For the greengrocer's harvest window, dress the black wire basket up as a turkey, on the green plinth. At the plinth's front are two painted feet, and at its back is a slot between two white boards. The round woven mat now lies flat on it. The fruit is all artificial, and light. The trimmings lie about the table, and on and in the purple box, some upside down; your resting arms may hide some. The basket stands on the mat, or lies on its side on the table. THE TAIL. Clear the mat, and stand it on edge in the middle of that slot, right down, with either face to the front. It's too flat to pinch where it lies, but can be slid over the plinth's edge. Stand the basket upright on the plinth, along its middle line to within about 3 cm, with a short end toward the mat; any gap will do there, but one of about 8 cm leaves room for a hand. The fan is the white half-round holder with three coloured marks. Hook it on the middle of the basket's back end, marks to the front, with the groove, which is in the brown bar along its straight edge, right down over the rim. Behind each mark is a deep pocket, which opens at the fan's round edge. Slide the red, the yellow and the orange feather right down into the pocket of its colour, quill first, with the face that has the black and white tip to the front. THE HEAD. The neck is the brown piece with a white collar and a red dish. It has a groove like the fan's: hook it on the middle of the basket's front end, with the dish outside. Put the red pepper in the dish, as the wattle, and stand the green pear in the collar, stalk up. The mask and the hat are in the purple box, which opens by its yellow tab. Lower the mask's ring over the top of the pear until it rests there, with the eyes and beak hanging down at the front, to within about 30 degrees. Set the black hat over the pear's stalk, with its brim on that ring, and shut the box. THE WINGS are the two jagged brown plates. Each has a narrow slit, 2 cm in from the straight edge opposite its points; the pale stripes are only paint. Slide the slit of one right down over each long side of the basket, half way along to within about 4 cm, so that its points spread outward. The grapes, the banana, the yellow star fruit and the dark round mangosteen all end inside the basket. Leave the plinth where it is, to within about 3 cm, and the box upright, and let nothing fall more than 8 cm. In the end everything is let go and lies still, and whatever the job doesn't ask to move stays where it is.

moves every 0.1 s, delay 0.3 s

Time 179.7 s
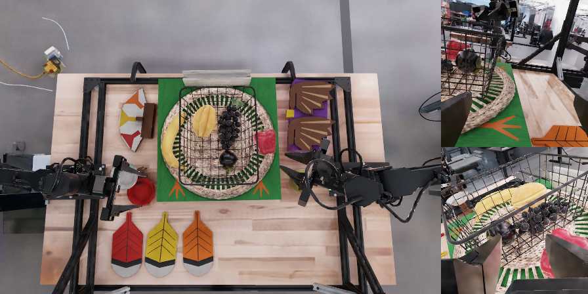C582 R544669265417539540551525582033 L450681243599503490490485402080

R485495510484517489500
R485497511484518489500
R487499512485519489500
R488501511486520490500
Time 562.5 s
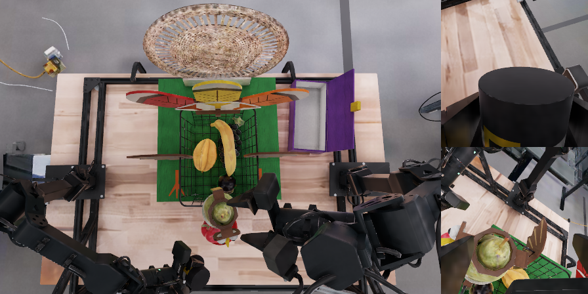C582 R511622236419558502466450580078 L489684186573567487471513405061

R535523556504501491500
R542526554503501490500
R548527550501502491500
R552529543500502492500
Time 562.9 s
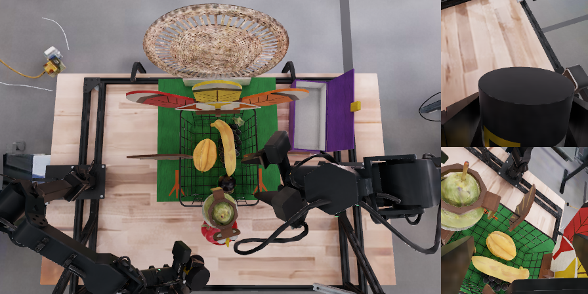C582 R521629258426567507463450578078 L489684186573567487471513405061

R554528534498502494500
R552528524498502496500
R549526517497502497500
R544524510497502499500
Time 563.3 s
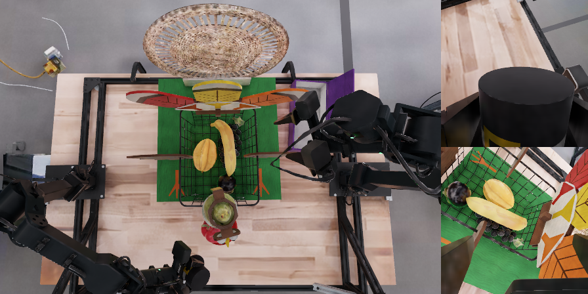C582 R542639277434574509460455580078 L489684186573567487471513405061

R537522505497502501500
R530519501497502502500
R523515499498502502500
R516511498499502501500
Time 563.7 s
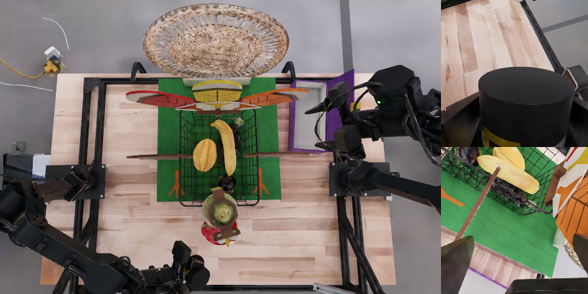C582 R559647281435576507461459583078 L489684186573567487471513405061

R509506499
R503502500
hold
hold
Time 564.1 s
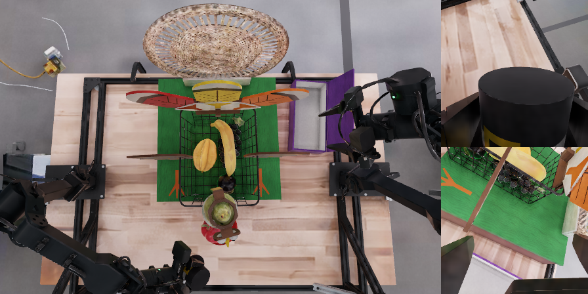C582 R568653281433574507465460585078 L489684186573567487471513405061

hold
hold
R502504505499502500500
R506513517496506497500
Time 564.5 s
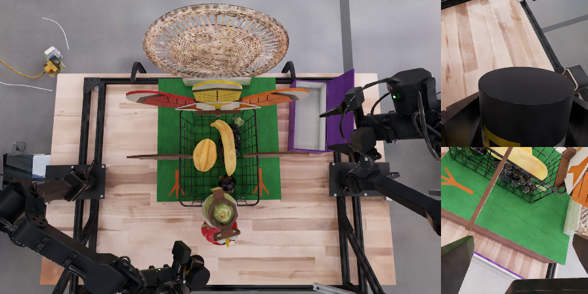C582 R568653281433574507465460585078 L489684186573567487471513405061

R513525531492512494500
R521534541489516492500
R531542544485519491500
R539544541484520492500
R543543534484520494500
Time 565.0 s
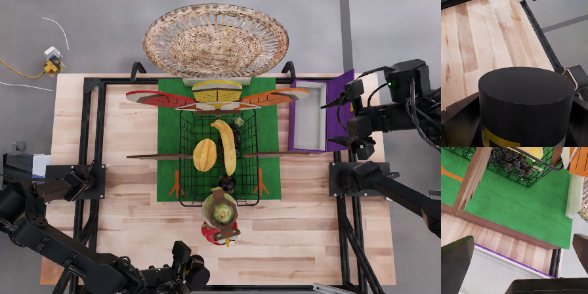C582 R573661291440579509476471593078 L489684186573567487471513405061

R541538525484518497500
R534529516488514499500
R522518508492509499500
R509508502497504500500
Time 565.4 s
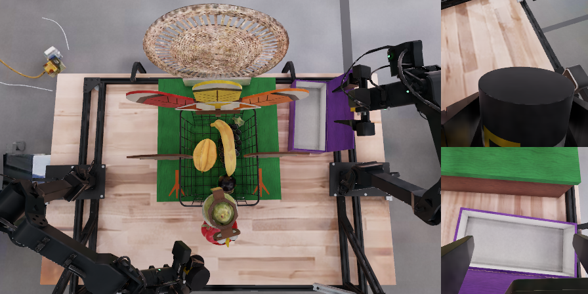C582 R589678305449586506501494600078 L489684186573567487471513405061

R502502501
hold
hold
hold
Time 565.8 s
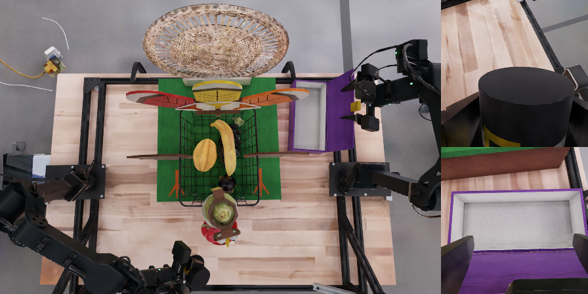C582 R595683307450586504508500600078 L489684186573567487471513405061

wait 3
L500482505500500495490
L499465510501501490490
L499451511500501487490
L500448512500502487490
L501447513498502487490
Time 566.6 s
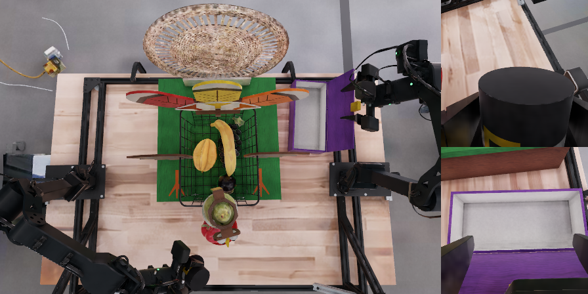C582 R595683307449586504508500600078 L489680187575564487471514405061

L501446515496503487490
L503447517493504487490
L505448518491505488490
L507449521489505489490
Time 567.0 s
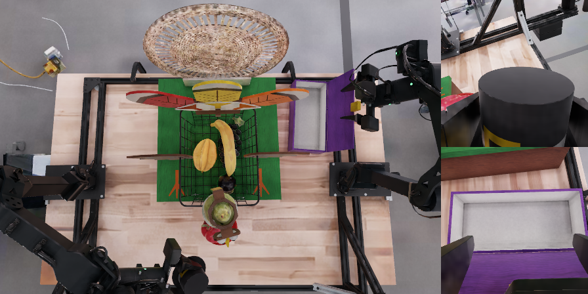C582 R595683307449586504508500600078 L489659193586549484472518406061

L509451524489505489490
L512457529489506489490
L513462531489507490490
L513471530491506491490
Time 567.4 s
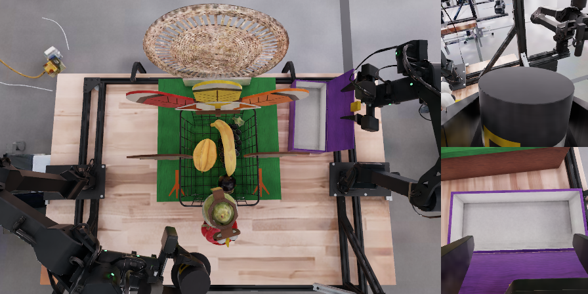C582 R595683307449586504508500600078 L493636202591530472469509405061

L512477527492505492490
L512485525494506493490
L513489526495505493490
L508495516497503496490
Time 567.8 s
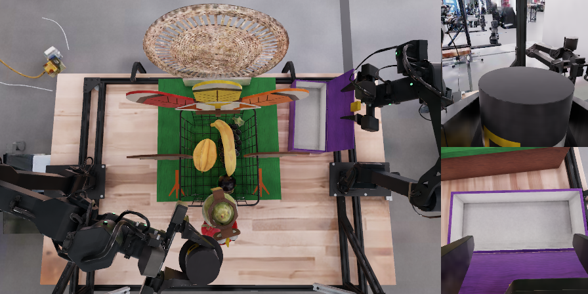C582 R595683307449586504508500600078 L498624213592515463463502407061

L508498513498503497490
L509499514498503496490
L508498517498503496490
L505500510498503497490
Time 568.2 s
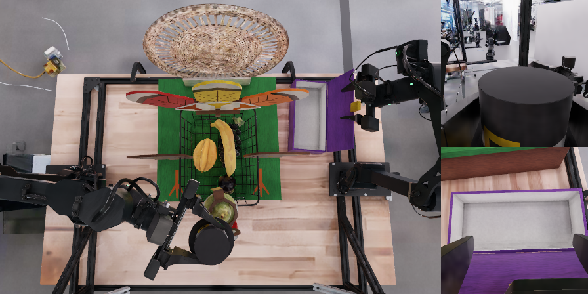C582 R595683307449586504508500600078 L502620222591505458458499409061

L505500508499503497490
L505502507499502498490
L504501507500502498490
L503503505
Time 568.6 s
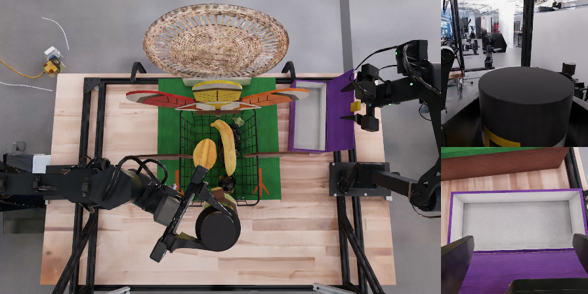C582 R595683307449586504508500600078 L505619228589498454454498411061

L503502504499501499490
L503501504
L503503504500501499490
L502501504
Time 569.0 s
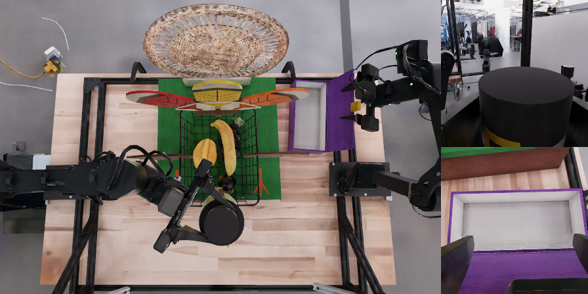C582 R595683307449586504508500600078 L506619230588496452452499412061

L502501504500501499490
L502501501
hold
hold
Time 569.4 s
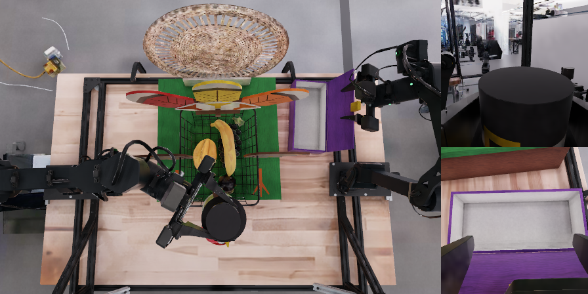C582 R595683307449586504508500600078 L507620232587495452452499412061

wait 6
L499512499
L500521500500499500490
L500521500
L500515500
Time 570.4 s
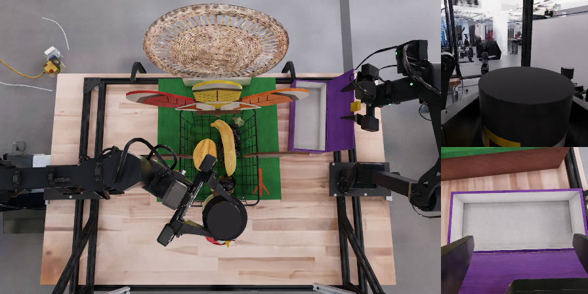C582 R595683307449586504508500600078 L507620232587494451451499413061

L500513500
L500513499
L500508500
L500507500
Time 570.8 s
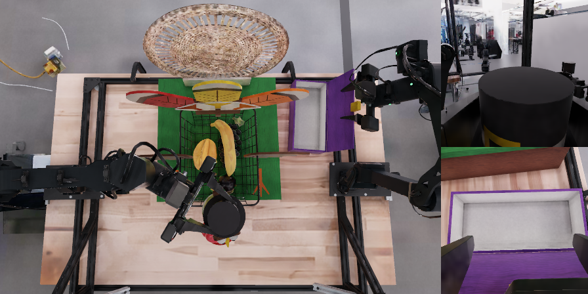C582 R595683307449586504508500600078 L507628232587494452451499413061

L500507500
L500507500
L500507500
L500506500
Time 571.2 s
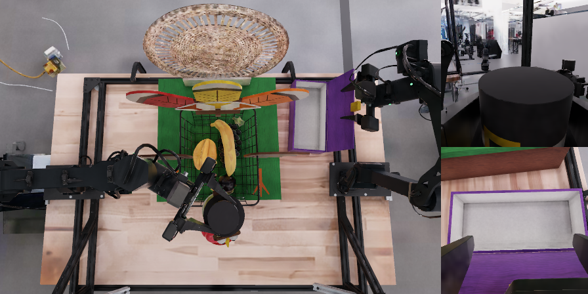C582 R595683307449586504508500600078 L507631232587494452451499413061

L500506501
L500505500
L501504500
L501502500
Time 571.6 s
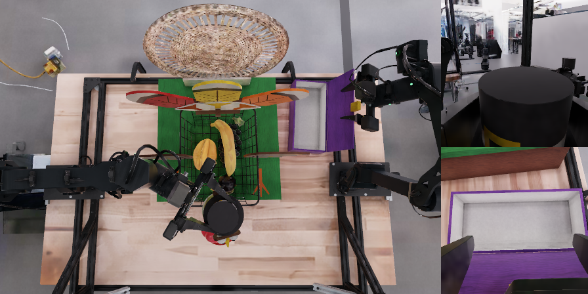C582 R595683307449586504508500600078 L507633232587494452451499413061

hold
hold
hold
L500501501500499500518
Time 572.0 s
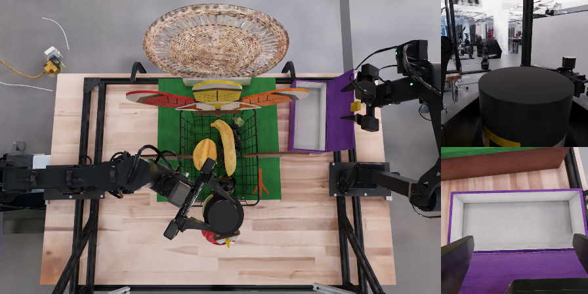C582 R595683307449586504508500600078 L507634232587494452451499413061

L500501500500499500518
L500500499500500500516
L500499500
L499498501
hold
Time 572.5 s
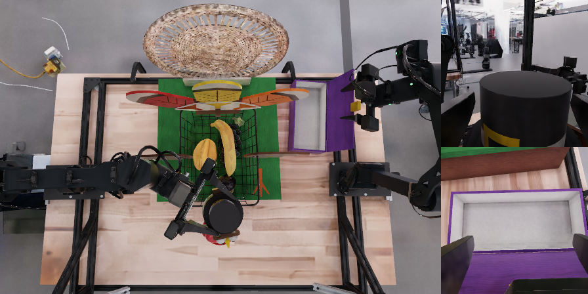C582 R595683307449586504508500600078 L507635232588494452452499412078

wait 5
L488502507
L475503514
L469504518
L469504518500499501500
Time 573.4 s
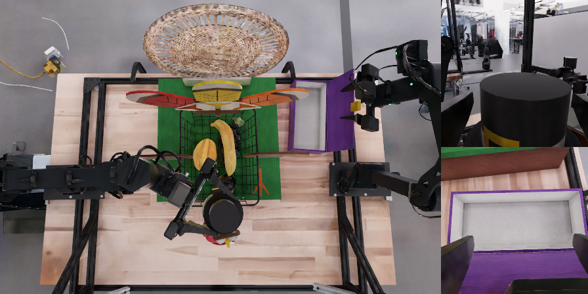C582 R595683307449586504508500600078 L506635233588494452452499412078

L469508515501496505500
L468511512502493508500
L469515509503491510500
L469515509503490511500
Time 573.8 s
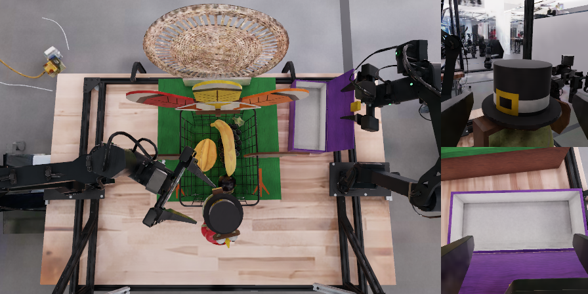C582 R595683307449586504508500600078 L494635239588495453453499412078

L468516508503489512500
L467516509503489512500
L468515509503489512500
L468515510503489512500
